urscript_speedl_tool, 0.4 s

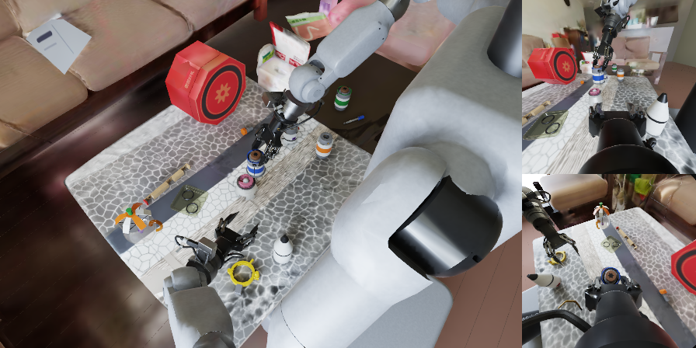R -14 840 653, -46 87 -19, -36 1 93, 56. L -38 900 474, 47 37 80, 87 0 -50, 70. Camera 992, 0 82 58, 100 0 0

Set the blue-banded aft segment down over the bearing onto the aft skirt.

speedl(in_tool([0.053, -0.029, 0.068, 0.05, 0.00, -0.10]), a=5) # right
rq_move(212) # right
speedl(in_tool([0.000, 0.000, 0.000, 0.00, 0.00, 0.00]), a=5) # left
rq_move(51) # left
